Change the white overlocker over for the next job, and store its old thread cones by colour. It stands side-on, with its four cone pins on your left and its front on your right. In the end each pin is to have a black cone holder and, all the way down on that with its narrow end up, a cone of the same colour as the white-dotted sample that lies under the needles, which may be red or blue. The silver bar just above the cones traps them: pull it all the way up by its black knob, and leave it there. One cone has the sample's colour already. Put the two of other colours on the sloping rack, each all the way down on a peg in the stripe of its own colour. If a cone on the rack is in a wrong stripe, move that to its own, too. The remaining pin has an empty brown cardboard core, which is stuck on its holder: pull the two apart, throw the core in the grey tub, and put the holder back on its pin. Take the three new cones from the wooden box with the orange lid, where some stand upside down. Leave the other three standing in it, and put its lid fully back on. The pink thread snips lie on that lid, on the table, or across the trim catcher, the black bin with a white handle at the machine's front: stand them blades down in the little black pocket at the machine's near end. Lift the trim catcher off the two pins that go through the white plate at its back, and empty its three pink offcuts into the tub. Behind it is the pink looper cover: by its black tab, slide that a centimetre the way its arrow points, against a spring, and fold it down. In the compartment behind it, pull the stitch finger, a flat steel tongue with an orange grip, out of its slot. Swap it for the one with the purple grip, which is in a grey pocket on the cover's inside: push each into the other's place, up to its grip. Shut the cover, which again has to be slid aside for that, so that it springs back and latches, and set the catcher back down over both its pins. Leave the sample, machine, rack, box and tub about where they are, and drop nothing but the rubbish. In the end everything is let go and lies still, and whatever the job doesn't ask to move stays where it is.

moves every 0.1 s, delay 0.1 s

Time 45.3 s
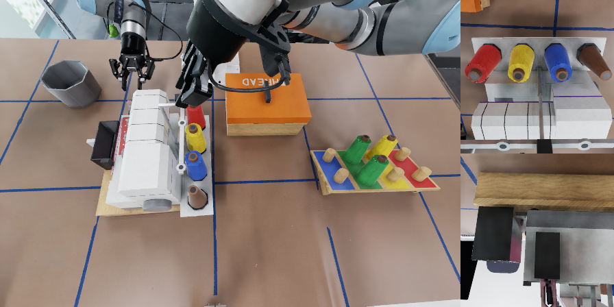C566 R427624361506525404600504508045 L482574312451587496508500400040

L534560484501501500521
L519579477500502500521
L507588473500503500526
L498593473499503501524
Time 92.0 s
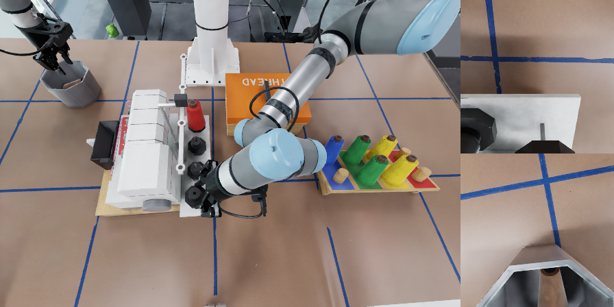C566 R350642400492600501487500401055 L484637279451587496509500400060

L499523500
L499523500
L499521500
L499519500
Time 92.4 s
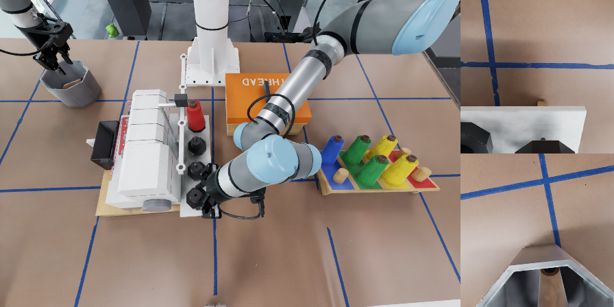C566 R350642400492600501487500401055 L484643279451587496509500400060

L499516500
L499514500
L499510500
L499507500
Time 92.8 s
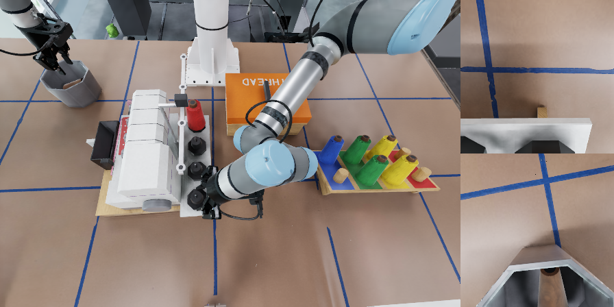C566 R350642400492600501487500401055 L484647279451587496509500400060

L499504500
L499502500
hold
hold
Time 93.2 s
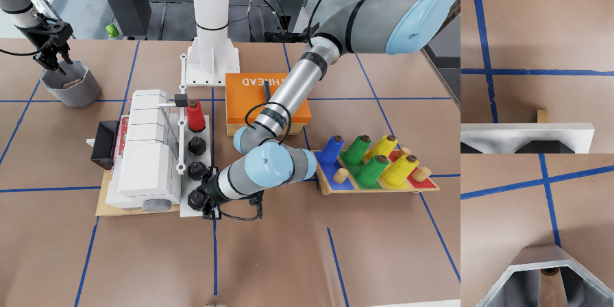C566 R350642400492600501487500401055 L484648279451587496509500400060

hold
R508499484500499495500 L499500500500500499514
R516498467500498491500 L499500500500500499511
R529496441500496483500 L499500500500500499511
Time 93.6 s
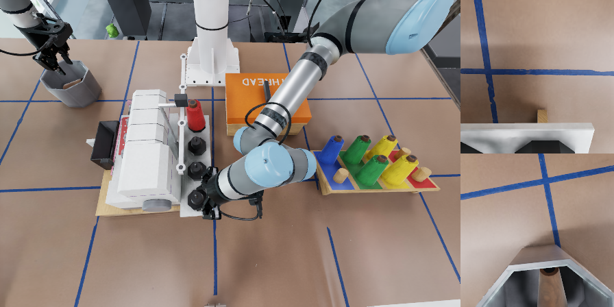C566 R350642400492600501487500401055 L484648279451587496509500400060

R540494421500494477500 L499500500500500499511
R548492405499493473493 L508487501500500500510
R552489394499492470493 L517473502
R554487388498491469491 L532458503
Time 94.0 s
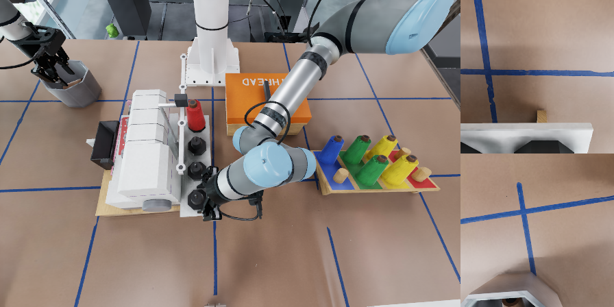C566 R359641384509600502491502400055 L484648279452588496509500400071

R555486386498491468490 L547447502499501500500
R555485385498491468494 L554448523496509497500
R555485385498491468495 L558452544493516494500
R553485389499491469495 L556462569489526490500
